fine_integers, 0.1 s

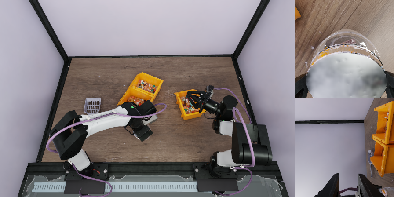R 314 -188 203, 57 82 -1, -2 0 -100, 21. L 190 49 71, 11 -11 -99, -79 -61 -2, 86. Camera -167 4 965, 52 1 -86, -1 -100 -1
31376,-18790,20267,-15219,4860,-4603,2126,18985,4887,7115,27648,-13559,2338,8579

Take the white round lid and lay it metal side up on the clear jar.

31375,-18790,20271,-15219,4859,-4604,2202,19570,3845,6535,27953,-13555,1305,6974
